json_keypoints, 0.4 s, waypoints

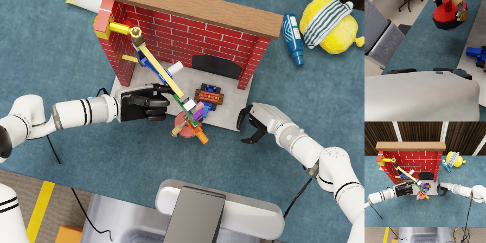R 415 -125 110, -55 58 -60, 83 40 -38, 28, tips -13 75 128, -11 126 134, -17 90 80, -35 89 75, -54 94 72. L 423 54 298, 15 -79 60, 56 -43 -71, 37, tips 20 66 130, 23 125 136, 24 86 78, 40 87 71, 58 93 65. Camera 195 -17 1360, 17 4 -98, 21 -98 0
{"right": {"points": [480.6, -194.5, 181.9, 394.5, -134.6, 118.8, 434.6, -115.5, 100.6], "thumb": [-12.9, 75.0, 128.5], "index": [-11.4, 125.6, 134.3], "middle": [-17.1, 89.7, 80.4], "ring": [-34.9, 89.0, 75.3], "little": [-54.0, 94.4, 72.2]}, "left": {"points": [404.9, 148.5, 226.4, 439.0, 41.8, 278.2, 407.0, 66.4, 318.4], "thumb": [20.3, 66.4, 130.1], "index": [23.5, 124.5, 136.3], "middle": [23.7, 85.7, 78.5], "ring": [40.5, 87.0, 70.9], "little": [58.1, 93.5, 64.6]}}

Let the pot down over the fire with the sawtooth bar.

{"right": {"points": [480.7, -194.3, 182.1, 391.8, -135.8, 120.3, 437.6, -113.9, 99.4], "thumb": [-12.9, 75.2, 128.4], "index": [-11.4, 125.4, 134.2], "middle": [-17.2, 89.7, 80.5], "little": [-54.0, 94.4, 72.1]}, "left": {"points": [409.1, 132.7, 238.0, 442.1, 26.1, 290.4, 410.9, 50.5, 329.8], "thumb": [20.3, 66.9, 130.0], "index": [23.5, 124.0, 136.2], "ring": [40.4, 87.0, 70.8]}}
